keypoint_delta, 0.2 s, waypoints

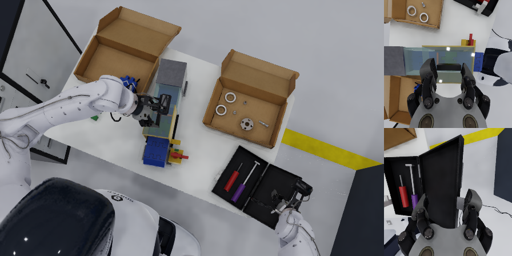R 362 1227 43, 16 86 48, 84 14 -53, 84. L -116 1097 326, 58 81 -9, -16 1 -99, 59. Camera 1321, 1 97 25, 100 -1 0

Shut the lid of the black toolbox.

R469451509531503484473493520 L500548504503500515497500485
